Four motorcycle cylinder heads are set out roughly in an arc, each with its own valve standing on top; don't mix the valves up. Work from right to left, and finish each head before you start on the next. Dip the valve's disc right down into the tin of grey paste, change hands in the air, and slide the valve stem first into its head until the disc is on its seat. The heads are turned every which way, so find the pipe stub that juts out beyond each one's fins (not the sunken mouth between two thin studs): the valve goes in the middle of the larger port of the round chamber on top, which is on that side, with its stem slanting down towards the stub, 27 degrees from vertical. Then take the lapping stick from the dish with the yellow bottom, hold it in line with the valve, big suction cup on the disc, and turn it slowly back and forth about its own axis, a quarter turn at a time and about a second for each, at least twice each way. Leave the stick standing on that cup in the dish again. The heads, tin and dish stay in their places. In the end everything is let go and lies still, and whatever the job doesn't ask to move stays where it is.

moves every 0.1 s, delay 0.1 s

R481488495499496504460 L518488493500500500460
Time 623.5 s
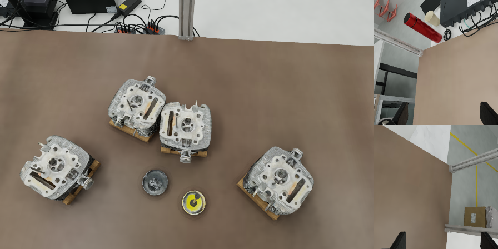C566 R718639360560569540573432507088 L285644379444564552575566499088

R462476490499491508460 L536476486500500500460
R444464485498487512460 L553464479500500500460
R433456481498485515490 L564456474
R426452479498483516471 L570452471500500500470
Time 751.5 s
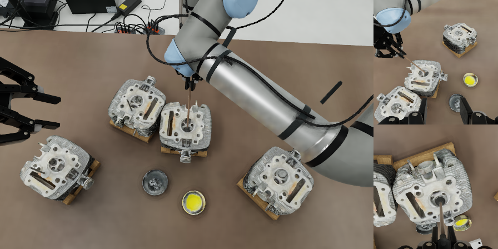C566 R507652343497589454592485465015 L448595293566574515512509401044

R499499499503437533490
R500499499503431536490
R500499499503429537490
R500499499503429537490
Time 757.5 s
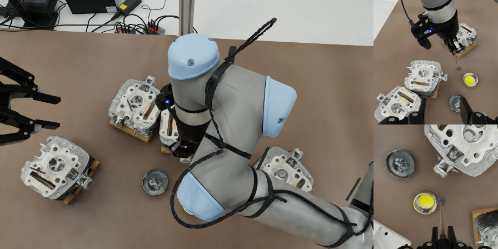C566 R511652286509599486575502566015 L448595293566574515512509401044

R501531425513451516490
R500517447509466511490
R500507468505480507490
R500502484503489504490
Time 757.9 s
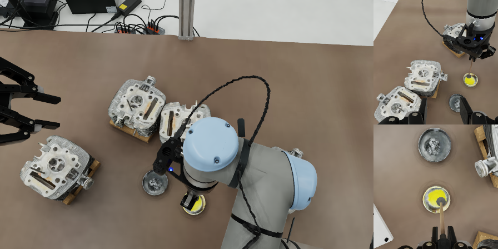C566 R511660269501600498545502589015 L448595293566574515512509401044

R500500492501495502490
R500500497
hold
hold
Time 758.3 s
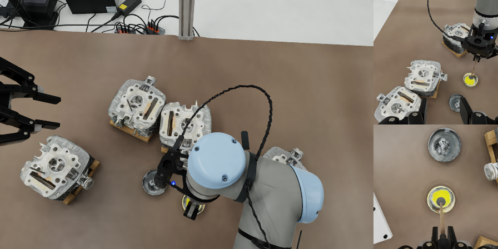C566 R511660267499600498541502591015 L448595293566574515512509401044

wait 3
R500505500
R500509500
R500514500
R500519500
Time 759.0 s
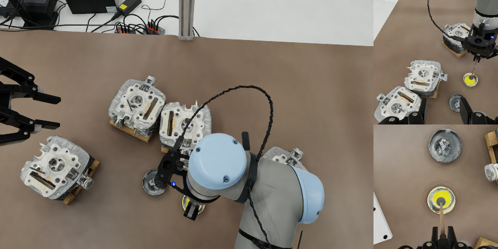C566 R511660267498600499540502591015 L448595293566574515512509401044

R500521500
R500521500
R501519500
R501517500
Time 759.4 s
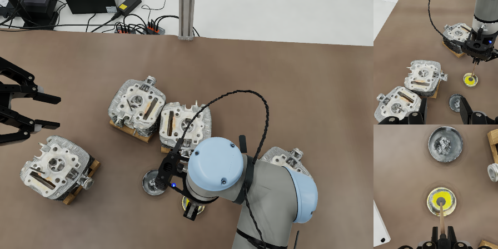C566 R511665267498600499541502591015 L448595293566574515512509401044

R501514500
R501511500
R500509500
R500507500
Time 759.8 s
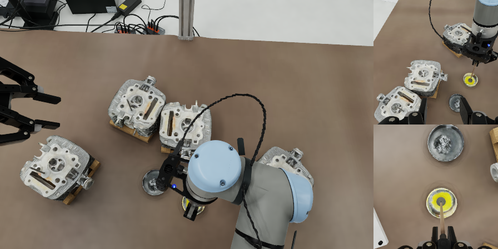C566 R511668267498600499541502591015 L448595293566574515512509401044

R500505500500500500529
R500503500500500500529
R500502500500500499529
R501502500500500499529
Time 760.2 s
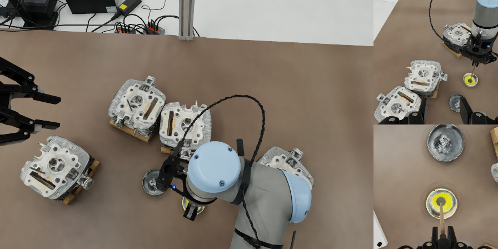C566 R511669267498600499540502591025 L448595293566574515512509401044

R501502500500500499518
R500501500
R500490500
R499480500
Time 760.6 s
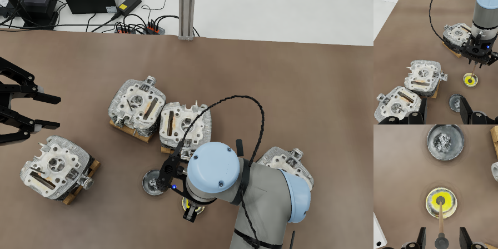C566 R511669267499600498541502591044 L448595293566574515512509401044

R499457500
R499437501
R490433517503500508500
R481436532506500514500
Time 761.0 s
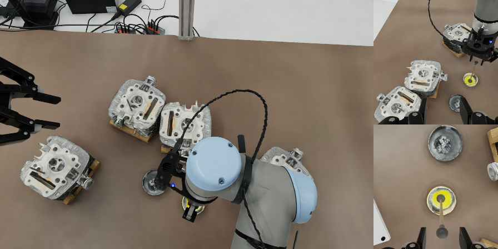C566 R511659267499600499540502591044 L448595293566574515512509401044

R473441546509500521500
R467446556511500525500
R464447561512500527500
R463448564513500528500
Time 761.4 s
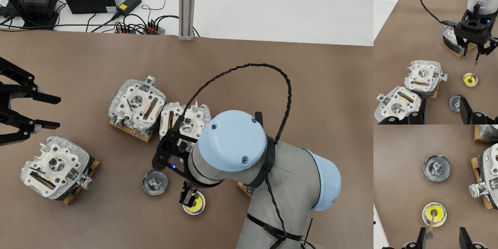C566 R504645279482598506540502592044 L448595293566574515512509401044

R463451565513500528500
R463451566513500528500
R473462550510500522500
R482474534507500515500
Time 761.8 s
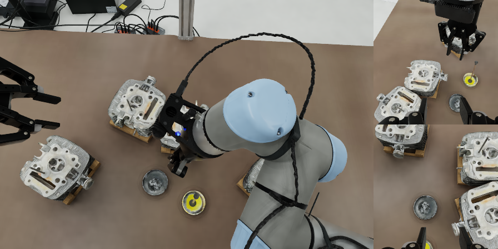C566 R495634294460590516540501592044 L448595293566574515512509401044

R491485519504500509500
R496492510502500504500
R499496505
R501498503
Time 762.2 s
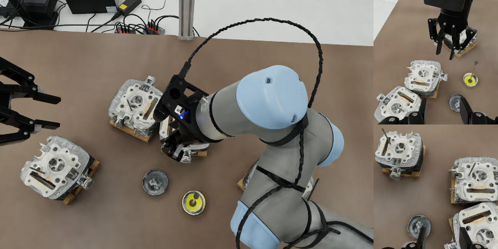C566 R492631298454587519540501592044 L448595293566574515512509401044

R501499501
hold
hold
hold
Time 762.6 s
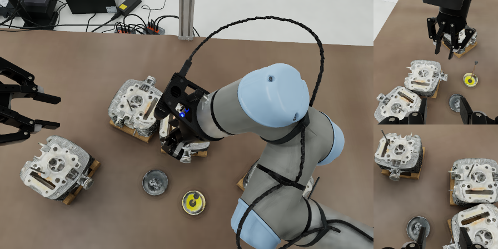C566 R493630299454587519540501592044 L448595293566574515512509401044

hold
R497502502
R490507511501500502500
R479514525502500504500
R467523540503500507500
R458531554505500510500
R454538565505500512500
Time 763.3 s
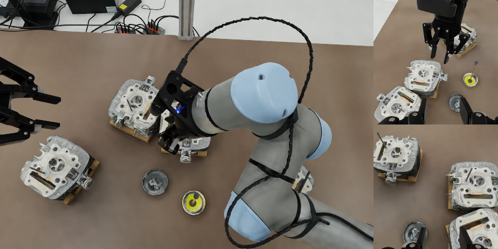C566 R488635305451585521540501592044 L448595293566574515512509401044

R454542570506500513500
R457544572506500513500
R464543569506499513500
R471539562506499512500
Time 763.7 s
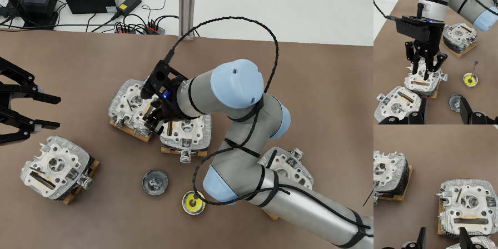C566 R477645322442578525540500592044 L448595293566574515512509401044

R479533551505499511500
R486524538504499508500
R491515525502500505500
R495508515501500503500
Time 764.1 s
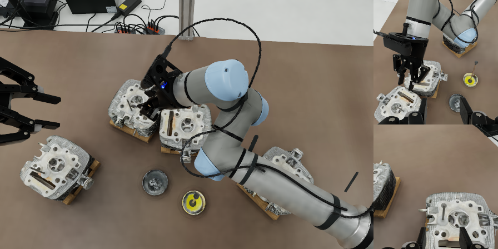C566 R472653334436572527539500592044 L448595293566574515512509401044

R496503508
R497501504
R498500502
R498499501
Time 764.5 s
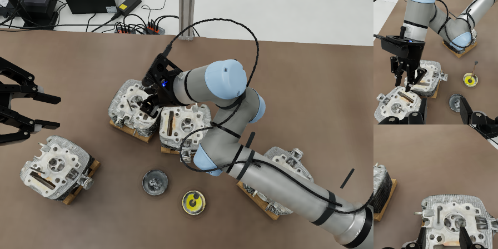C566 R472654335435571527540500592044 L448595293566574515512509401044

R498499501
R499499500
hold
hold
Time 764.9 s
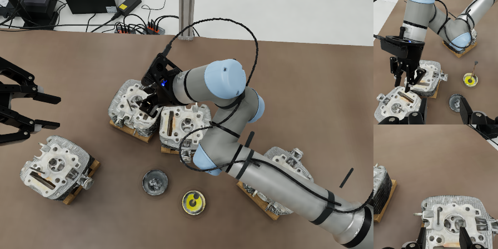C566 R471654336435571528539500592044 L448595293566574515512509401044

hold
R496504502
R484516507
R470532512
R458545515
R453550513
R459545510
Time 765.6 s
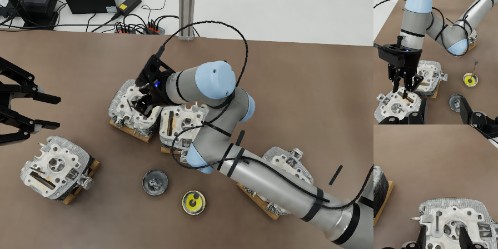C566 R464661339435571528540500592044 L448595293566574515512509401044

R470532506
R481520503
R490511501
R495506499
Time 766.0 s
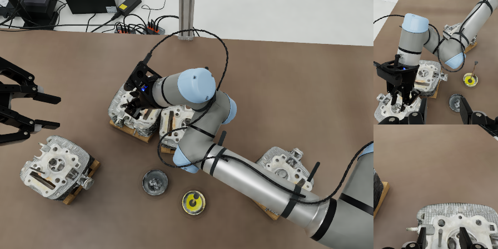C566 R458668341435571528539500592044 L448595293566574515512509401044

R497504499
R498502498
hold
hold
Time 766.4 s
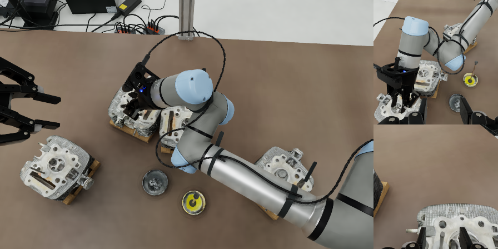C566 R457669341435571528539500592044 L448595293566574515512509401044

hold
hold
hold
hold
hold
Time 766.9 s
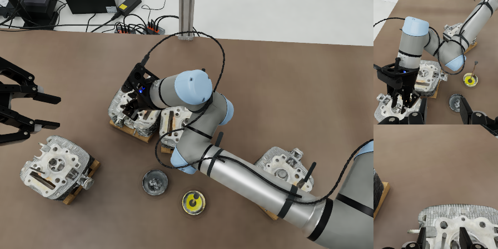C566 R457669340435571527539500592044 L448595293566574515512509401044

R502501501
R502502501
R502502501
R501501501
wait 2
R501500501500500500460
R500499501501500500460
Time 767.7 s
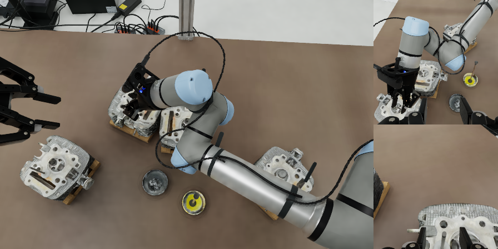C566 R457669340435571527539500592044 L448595293566574515512509401044

R500499500501500500460
hold
R500499500500500500471
R499499499500500500486
